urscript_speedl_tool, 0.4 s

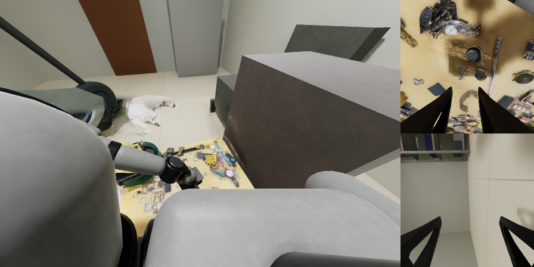R 512 751 -312, 1 11 -99, 1 99 11, 89. L -38 567 199, 2 100 2, -80 3 -60, 38. Base. Camera 629, 0 71 70, 100 -1 0

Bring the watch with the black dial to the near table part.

speedl(in_tool([0.000, 0.000, 0.000, 0.00, 0.00, 0.00]), a=5) # right
rq_move(2) # right
speedl(in_tool([-0.142, -0.005, 0.004, -0.05, 0.03, 0.38]), a=5) # left
rq_move(71) # left
set_base([0.000, 0.000, 0.000])
